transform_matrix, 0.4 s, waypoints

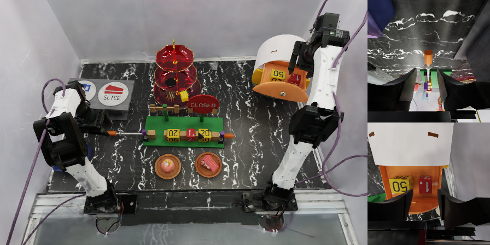R 426 -432 259, 48 -16 -86, -32 -95 0, 59. L 294 344 81, -2 -11 -99, 100 -4 -1, 45. Camera -189 3 940, 51 1 -86, -1 -100 -2
right matrix: 0.816 -0.316 0.485 0.426 -0.271 -0.949 -0.163 -0.432 0.512 0.002 -0.859 0.259; gripper: 0.059
left matrix: 0.034 0.999 -0.015 0.294 0.994 -0.035 -0.108 0.344 -0.109 -0.011 -0.994 0.081; gripper: 0.045

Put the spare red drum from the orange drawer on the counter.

right matrix: 0.866 -0.316 0.389 0.427 -0.286 -0.949 -0.135 -0.430 0.411 0.006 -0.911 0.228
left matrix: 0.034 0.999 -0.014 0.294 0.994 -0.035 -0.108 0.344 -0.108 -0.010 -0.994 0.081; gripper: 0.044
